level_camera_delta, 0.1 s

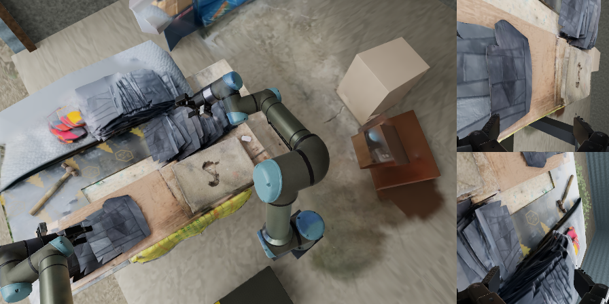R -210 1089 708, -77 64 -3, -64 -77 -3, 87. L -558 1192 195, 67 64 38, 53 -77 36, 88. Camera 1372, 0 91 42, 100 0 0

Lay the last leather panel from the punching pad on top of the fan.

R500500500500500500501 L504485488
